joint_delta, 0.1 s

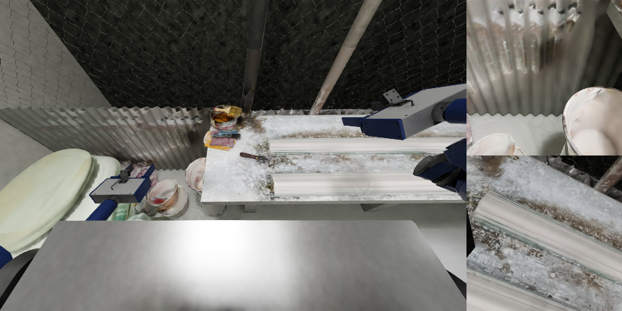R joints -43 54 110 -145 64 138 5, 480 -383 428, 76 4 -64, 32 -89 33, 86. L joints -44 -89 108 -144 31 33 -22, 449 395 168, 93 0 -38, 1 -100 2, 86. Torso joints 646. Base. Camera 118 2 720, 58 0 -81, 0 -100 0

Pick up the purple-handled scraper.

B509497494
